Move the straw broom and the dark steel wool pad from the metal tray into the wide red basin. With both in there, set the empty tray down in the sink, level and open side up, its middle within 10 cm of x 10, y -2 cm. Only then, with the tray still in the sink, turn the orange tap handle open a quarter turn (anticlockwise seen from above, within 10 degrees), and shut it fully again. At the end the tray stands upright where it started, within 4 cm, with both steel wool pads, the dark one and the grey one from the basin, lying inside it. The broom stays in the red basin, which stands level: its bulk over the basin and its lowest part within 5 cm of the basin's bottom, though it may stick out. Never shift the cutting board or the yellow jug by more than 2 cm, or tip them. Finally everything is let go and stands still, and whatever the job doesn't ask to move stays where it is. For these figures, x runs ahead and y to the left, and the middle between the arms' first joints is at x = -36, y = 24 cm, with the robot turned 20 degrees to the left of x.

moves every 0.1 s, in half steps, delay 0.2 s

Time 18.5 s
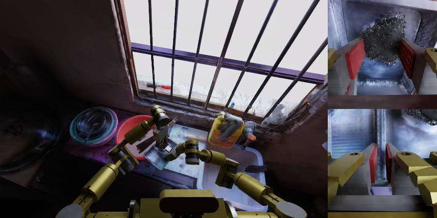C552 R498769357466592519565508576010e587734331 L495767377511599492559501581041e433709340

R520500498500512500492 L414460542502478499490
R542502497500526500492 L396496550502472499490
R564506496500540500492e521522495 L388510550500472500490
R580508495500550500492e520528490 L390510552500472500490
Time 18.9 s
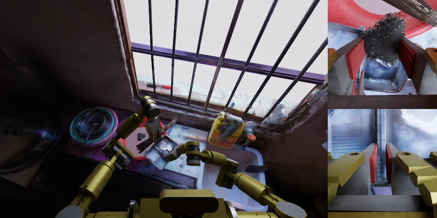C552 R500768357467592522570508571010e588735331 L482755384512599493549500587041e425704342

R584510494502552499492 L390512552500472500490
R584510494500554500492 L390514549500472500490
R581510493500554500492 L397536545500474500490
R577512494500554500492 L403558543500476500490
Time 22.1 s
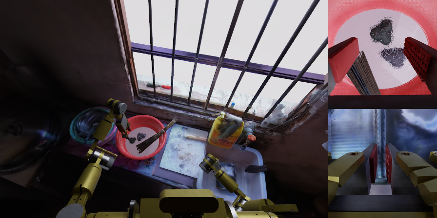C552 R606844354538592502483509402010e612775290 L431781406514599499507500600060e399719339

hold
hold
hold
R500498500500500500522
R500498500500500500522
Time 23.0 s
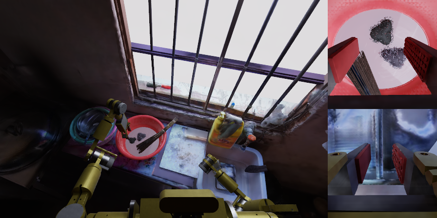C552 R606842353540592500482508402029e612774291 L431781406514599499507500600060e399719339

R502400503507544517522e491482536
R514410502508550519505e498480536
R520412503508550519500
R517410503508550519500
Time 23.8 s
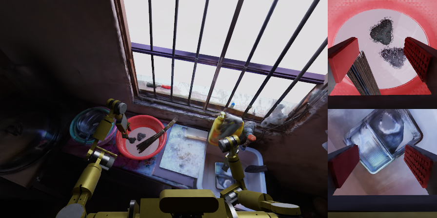C552 R611802352514599491424505436059e604765306 L431781406514599499507500600060e399719339

R538386512507550507500
R543384516508548504500
R539384516508550504500
R540386515505548504500
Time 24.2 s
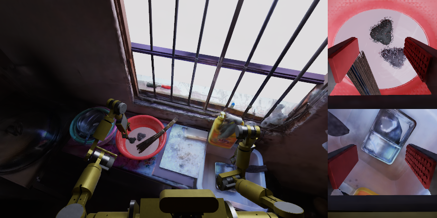C552 R620778354505600494404503471062e599751320 L431781406514599499507500600060e399719339

R543386516507546503500
R546384516508546501500
R542386531506542501500
R538390546504540502500
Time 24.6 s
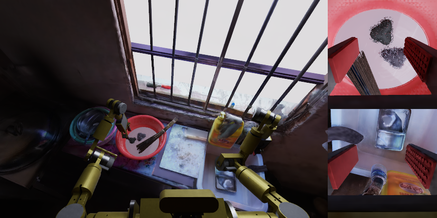C552 R629753357501600498400501507062e595727334 L431781406514599499507500600060e399719339

R523414570503528500500
R508436590503514500500e495396511
R500462572e492422503
R493478552
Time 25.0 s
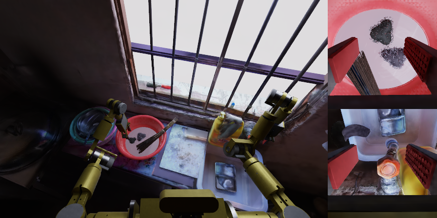C552 R636733369501600500406501534062e599704340 L431781406514599499507500600060e399719339

R496492525
R500496503
hold
hold
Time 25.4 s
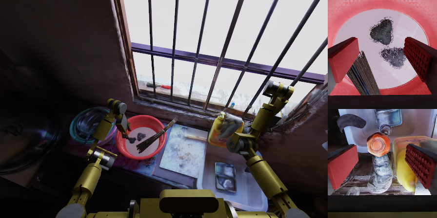C552 R635729379500600500406500534062e599694341 L431781406514599499507500600060e399719339

hold
R506522501
R511546502500498500500
R510564500
R507572500500498500500
R503562500
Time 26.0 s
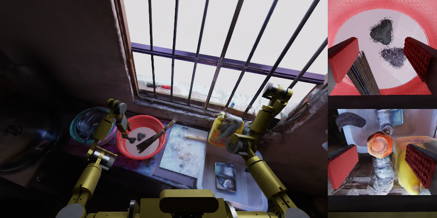C552 R637735379500600501406500533062e598698341 L431781406514599499507500600060e399719339

R499550498
R499526498500500500495
R499506498500500500495
R500500500500500500490
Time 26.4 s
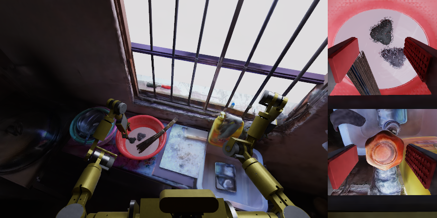C552 R638747379500600500405500533062e597707339 L431781406514599499507500600060e399719339

R500500500500500500490
R500500500500500500490
R500500500500500500490
R500500500500500500490
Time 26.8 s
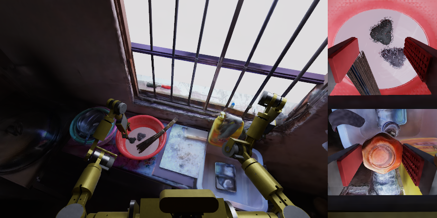C552 R637748379500600500405500532049e597708339 L431781406514599499507500600060e399719339

R500500500500500500495
R500500500500500500495
R500500500500488500495
R500500500500474500505
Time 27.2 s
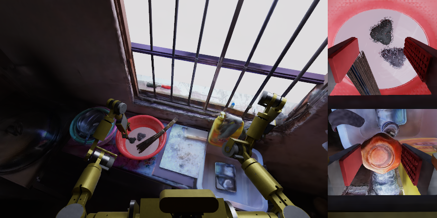C552 R637748379500600500405500532048e597708339 L431781406514599499507500600060e399719339

R501500502500462500500
R500500500500450500500
R502500499499444498500e526520501
R503500500499442498500e528520502
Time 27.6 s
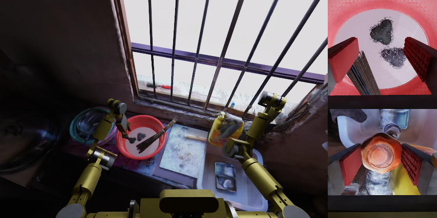C552 R637748379500600500400500508048e598710339 L431781406514599499507500600060e399719339

R503500500500440500500
R502500499500440500500
R502500499502442499500
R503500500500442500500
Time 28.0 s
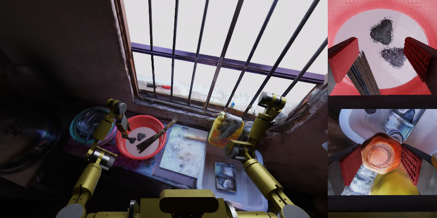C552 R637748379500600500406500467048e603713340 L431781406514599499507500600060e399719339

R503500500500440500500
R502500499500440500500
R500500500500446500500
R501500502500452500500
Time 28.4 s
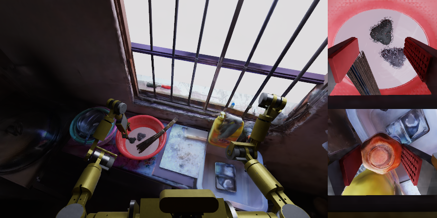C552 R637748379500600500432500427048e607715340 L431781406514599499507500600060e399719339

R503500500500466500500
R502500499502478499500
R500500500502488499500
hold
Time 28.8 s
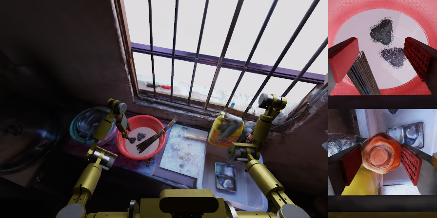C552 R637748379499600500464500407048e610717339 L431781406514599499507500600060e399719339

hold
hold
R500500500500514500500
R500500500500526500500
R500500500500540500500
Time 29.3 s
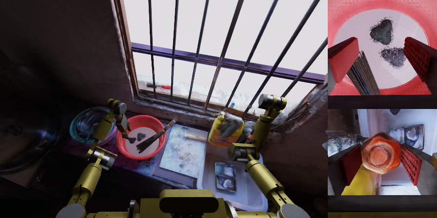C552 R637748379500600500467500406048e611717339 L431781406514599499507500600060e399719339

R500500500500554500500
R498500501498558501500
R498500501498560501500
R500500500500562500500
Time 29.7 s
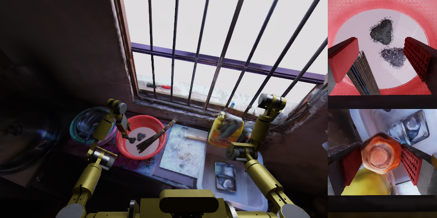C552 R637748379500600500435500424048e607716339 L431781406514599499507500600060e399719339

R498500501500562500500
R497500500500562500500
R500500500500562500500
R498500501500560500500
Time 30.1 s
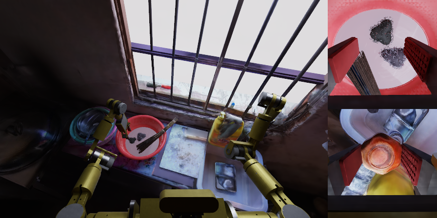C552 R637748379500600500409500459048e603713340 L431781406514599499507500600060e399719339

R498500501500560500500
R500500500500556500500
R500498500500552500500
R498500501502538499500
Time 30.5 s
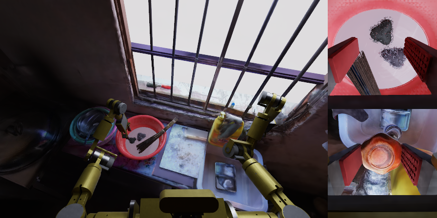C552 R637748379500600500401500513048e599710339 L431781406514599499507500600060e399719339

R498500501502524499500
R500500500500512500500
R500500500500506500500
R500498500500506500516
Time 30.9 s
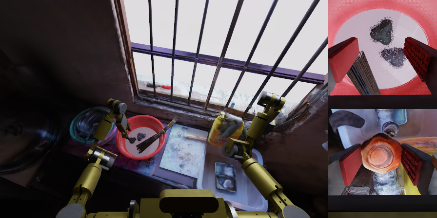C552 R637748379501600500406501534048e597709339 L431781406514599499507500600060e399719339

R500496500500506500516
R500498500500500500512
Re508506501
Re508506501
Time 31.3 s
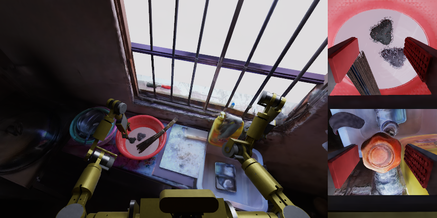C552 R637747379501600500408501538061e597709339 L431781406514599499507500600060e399719339

hold
hold
hold
hold
